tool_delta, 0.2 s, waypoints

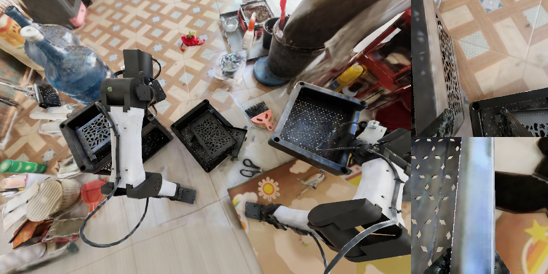R 554 605 184, 33 76 56, 87 -1 -50, 30. L -255 424 331, -32 77 55, 87 1 49, 39. Camera 777, -9 94 33, 100 10 0

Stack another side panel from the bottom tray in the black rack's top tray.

R511500495501506501470 L503501505501500499501
